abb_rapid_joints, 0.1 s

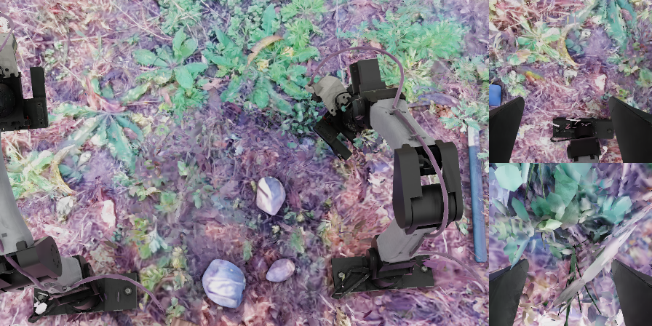R joints 4 96 55 -36 -12 -40, 303 -276 197, 22 23 -95, 71 -71 -1, 87. L joints 12 85 107 -86 4 10, 271 360 489, 44 2 -90, 2 -100 -1, 87. Camera -184 -3 1472, 33 -3 -94, -8 -100 0
T_ROB_R: MoveAbsJ [3.7,95.9,55.4,-35.6,-12.5,-39.9], vmax, fine, tool0;
T_ROB_R: g_MoveTo 87.0;
T_ROB_L: MoveAbsJ [12.1,84.9,107.2,-86.4,4.3,10.2], vmax, fine, tool0;
T_ROB_L: g_MoveTo 87.0;

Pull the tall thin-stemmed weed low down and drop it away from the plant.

T_ROB_R: MoveAbsJ [4.4,96.3,55.3,-34.9,-12.9,-38.7], vmax, fine, tool0;
T_ROB_R: g_MoveTo 47.3;
